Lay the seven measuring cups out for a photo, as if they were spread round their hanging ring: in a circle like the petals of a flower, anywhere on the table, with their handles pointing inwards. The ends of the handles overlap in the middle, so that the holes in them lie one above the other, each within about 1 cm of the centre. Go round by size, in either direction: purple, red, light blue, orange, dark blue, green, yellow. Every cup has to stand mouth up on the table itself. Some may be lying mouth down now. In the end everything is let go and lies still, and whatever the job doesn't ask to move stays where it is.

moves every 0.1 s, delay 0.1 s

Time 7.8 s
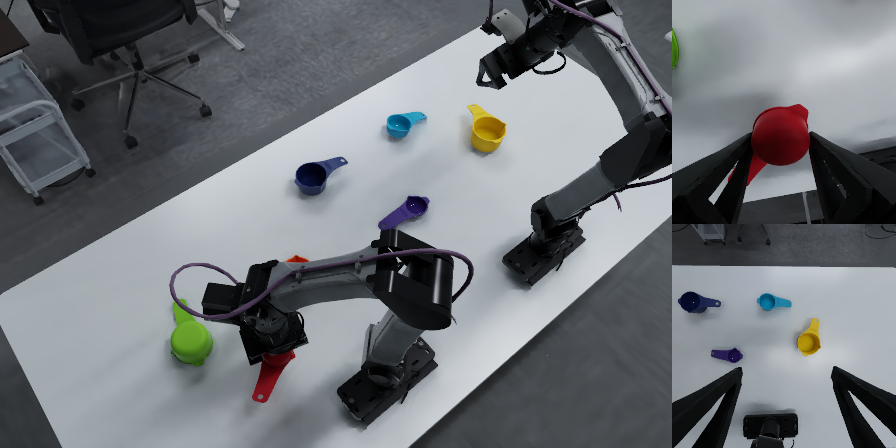C557 R582689468473587540580497560090 L475749344500600500593500536057

L499497500
hold
hold
hold
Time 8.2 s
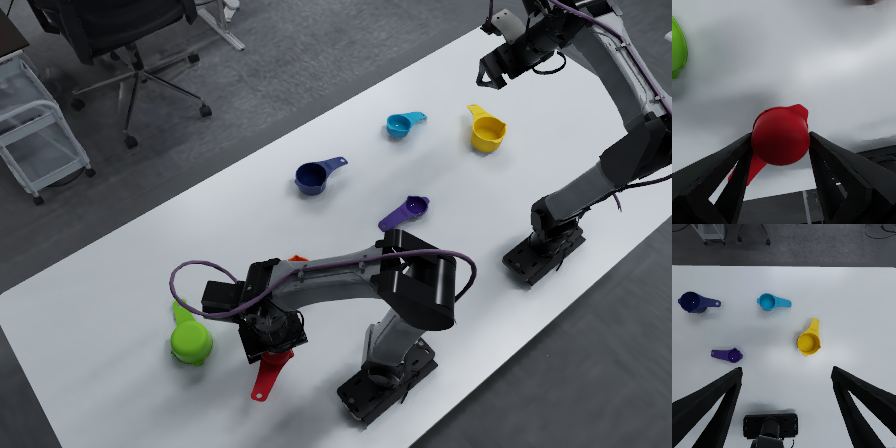C557 R582689468473587540580497560090 L475748344499600500593501536057

hold
R493501499498500503495 L495501508503499503500
R486503497495500505495 L492501516506498506500
R477505495492500508494 L486500528511496510500
R471506494489500511494 L483499538515495513500
R467505492487500513494 L484499544519494513500
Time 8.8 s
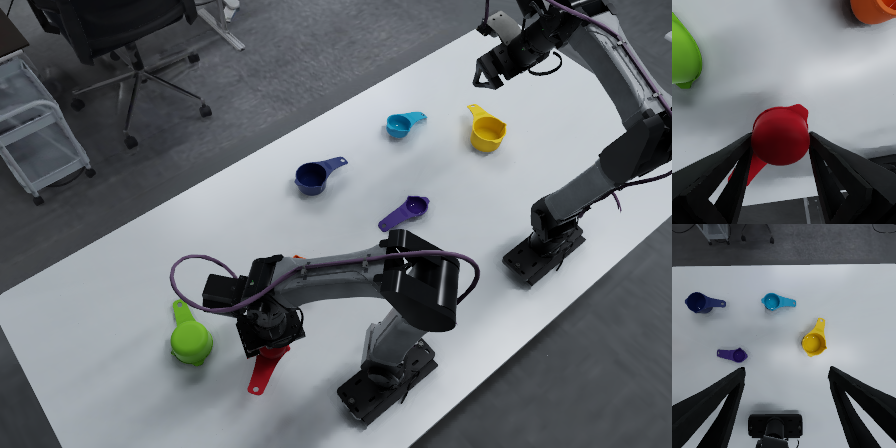C557 R579691467470588536580502560082 L472747348493600505593505537057

R464503491486501514494 L486499546521494513500
R462502489485501515494 L488497548522494512500
R461500488485501515494 L488494549523494511500
R462500486484501515494 L490490550525495510500
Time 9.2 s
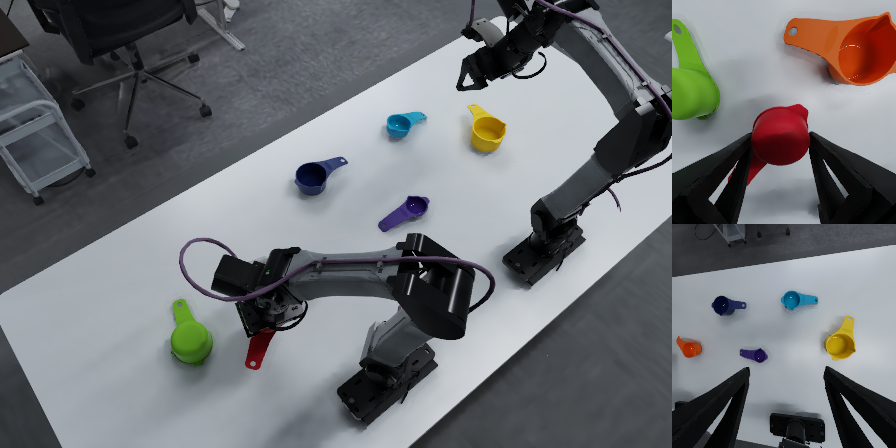C557 R569694465461589524579519559073 L470746361482596521591508541057

R461499485483501515494 L491488549525496509500
R462498484482501514494 L495485549526498507500
R462498483481501513494 L497483549526499507500
R463497481480501512494 L501481548526500505500
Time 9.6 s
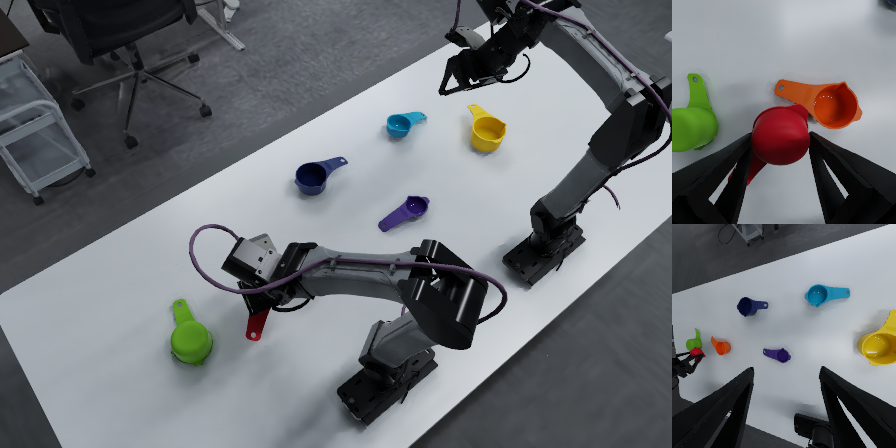C557 R559695461451586510576537554065 L469742375474588541589506545057

R464497480480501512494 L504479548527501504500
R465497479479502511494 L506477546527503503500
R466496478478501510494 L509475545527504503500
R467496477477501509494 L513474543526505502500
